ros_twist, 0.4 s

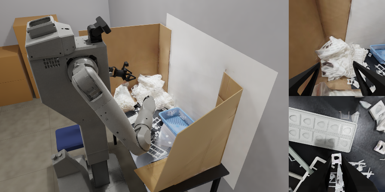R 387 24 15, -12 25 -96, 88 47 1, 27. L 415 345 233, 93 2 -36, 2 -100 0, 89. Camera -76 -1204 1138, 30 77 -56, 93 -36 0

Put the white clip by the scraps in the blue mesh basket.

right_twist: {linear: {x: 0.005, y: -0.010, z: 0.046}, angular: {x: 0.00, y: 0.00, z: 0.00}}
right_gripper: {position: 0.017}
left_twist: {linear: {x: 0.000, y: 0.000, z: 0.000}, angular: {x: 0.00, y: 0.00, z: 0.00}}
left_gripper: {position: 0.089}
